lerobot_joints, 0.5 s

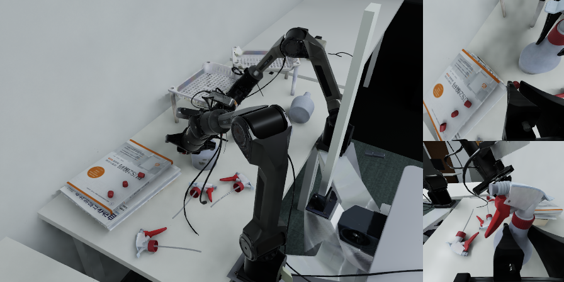R joints 15 121 -61 -86 -67 35, 341 -1 120, 5 96 -28, 100 -5 1, 35. L joints -28 92 -52 -1 17 29, 345 106 127, 55 -26 -79, -75 -58 -32, 15. Camera -174 795 834, 41 -67 -62, -85 -52 0
{"right_j1.pos": 14.8, "right_j2.pos": 121.0, "right_j3.pos": -60.6, "right_j4.pos": -86.1, "right_j5.pos": -66.7, "right_j6.pos": 34.8, "right_grip.pos": 36, "left_j1.pos": -28.0, "left_j2.pos": 92.2, "left_j3.pos": -52.2, "left_j4.pos": -0.7, "left_j5.pos": 17.2, "left_j6.pos": 29.3, "left_grip.pos": 15}

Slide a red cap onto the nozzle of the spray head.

{"right_j1.pos": 14.8, "right_j2.pos": 121.0, "right_j3.pos": -60.6, "right_j4.pos": -86.1, "right_j5.pos": -66.7, "right_j6.pos": 34.8, "right_grip.pos": 0, "left_j1.pos": -41.0, "left_j2.pos": 88.8, "left_j3.pos": -63.7, "left_j4.pos": 1.3, "left_j5.pos": 40.5, "left_j6.pos": 59.3, "left_grip.pos": 8}
